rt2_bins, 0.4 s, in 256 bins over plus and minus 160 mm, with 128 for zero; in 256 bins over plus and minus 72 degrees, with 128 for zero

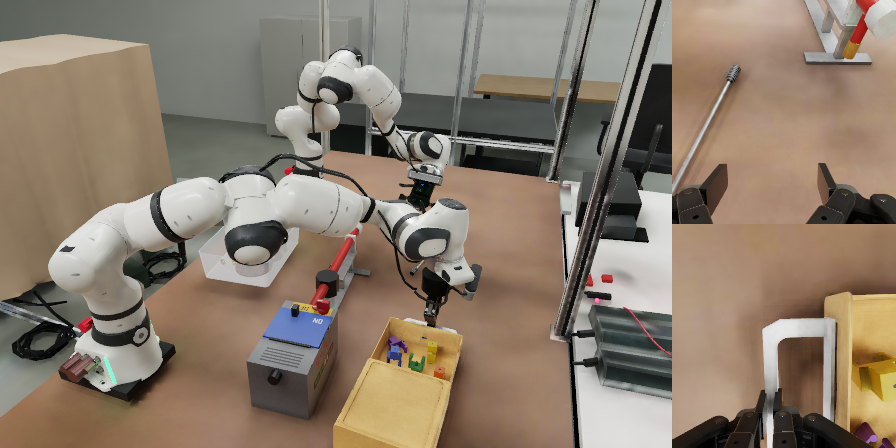R 650 -135 43, 0 0 -100, -4 -100 0, 11. L 478 350 74, -11 -72 -69, -99 5 11, 79. Camera 767 -1175 890, -31 83 -47, 94 35 0

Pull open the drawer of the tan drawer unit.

0 128 128 128 128 128 128 151 95 96 126 113 134 134 32
